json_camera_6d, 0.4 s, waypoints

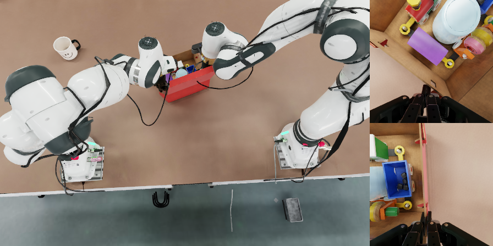R 116 -235 1186, 2 31 95, 93 -35 10, 6. L -119 -168 1167, 4 34 94, 87 45 -20, 3. Camera 1139, -1 -31 -95
{"right": {"position": [0.116, -0.235, 1.186], "rotation": [-0.360, -0.884, 0.298, 0.933, -0.346, 0.098], "gripper": 0.006}, "left": {"position": [-0.119, -0.168, 1.167], "rotation": [0.489, -0.826, 0.282, 0.872, 0.449, -0.196], "gripper": 0.003}}

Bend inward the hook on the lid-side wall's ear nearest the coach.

{"right": {"position": [0.116, -0.233, 1.186], "rotation": [-0.355, -0.885, 0.300, 0.935, -0.340, 0.103], "gripper": 0.000}, "left": {"position": [-0.122, -0.165, 1.168], "rotation": [0.503, -0.818, 0.279, 0.864, 0.466, -0.192], "gripper": 0.018}}
